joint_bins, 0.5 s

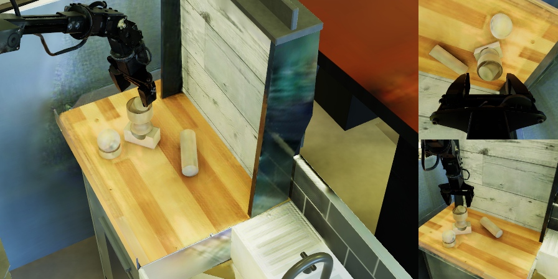R joints 28 22 5 -2 50 7, 348 180 125, 19 6 -98, -37 93 -1, 56. Camera 74 -632 869, 32 62 -71, 89 -45 0

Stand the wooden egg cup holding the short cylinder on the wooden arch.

126 92 140 130 155 125 255
